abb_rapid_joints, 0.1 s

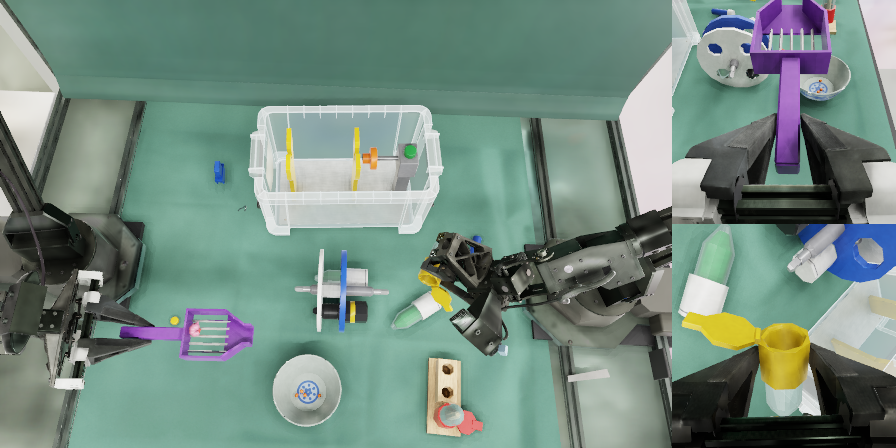R joints 19 -26 53 -36 38 -22, -14 -170 129, 20 56 -80, 36 72 59, 36. L joints -82 -30 59 74 76 -115, -153 255 218, 5 -94 -34, -100 -5 -2, 16. Camera -281 -12 924, 40 1 -92, 5 -100 1
T_ROB_R: MoveAbsJ [19.4,-26.3,53.0,-36.3,38.4,-21.8], vmax, fine, tool0;
T_ROB_R: g_MoveTo 36.1;
T_ROB_L: MoveAbsJ [-82.4,-29.6,58.8,74.3,75.7,-114.9], vmax, fine, tool0;
T_ROB_L: g_MoveTo 15.8;

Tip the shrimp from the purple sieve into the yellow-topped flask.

T_ROB_R: MoveAbsJ [23.4,-19.8,45.6,-42.0,35.6,0.2], vmax, fine, tool0;
T_ROB_R: g_MoveTo 0.0;
T_ROB_L: g_MoveTo 0.0;
